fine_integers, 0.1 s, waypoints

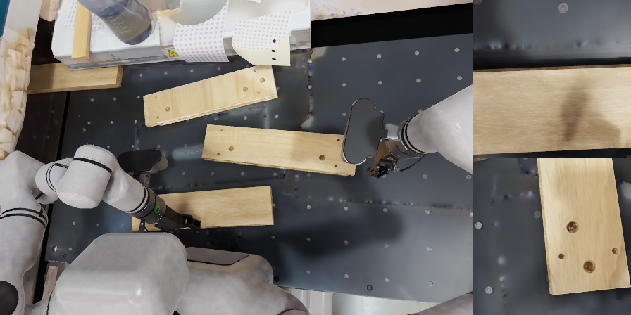R 287 -306 75, 6 14 -99, 98 -18 3, 62. L 112 124 57, -28 -3 -96, 8 -100 1, 62. Camera 150 -192 751, 18 26 -95, 5 -96 -26
28696,-30551,7499,-23533,-19650,-2026,6200,11211,12383,5704,30853,1203,-4353,6200

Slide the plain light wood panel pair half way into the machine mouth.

29035,-30028,5972,-23152,-20287,-1395,6200,10144,11656,5353,30811,1347,-4606,6200
